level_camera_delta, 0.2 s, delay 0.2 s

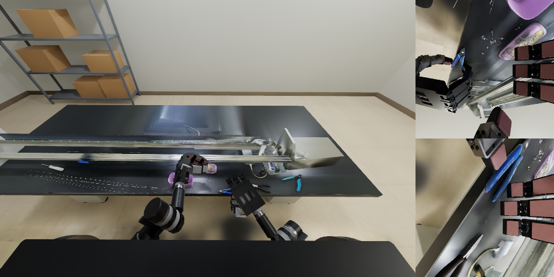R 151 790 371, -84 44 31, 26 -18 95, 39, tips -26 92 160, -26 137 165, -38 151 134, -35 171 109. L -11 634 431, 68 -41 61, 6 -79 -61, 58, tips -23 -99 156, -24 -156 169, -29 -179 145, -28 -197 117. Base. Camera 801, 0 70 71, 100 0 0

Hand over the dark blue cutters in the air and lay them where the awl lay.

R499501499500500500490t501500500i501499499m500492493r498489491 L500500500500500500499t500500501i500500500m500501500r500501500 B500500500
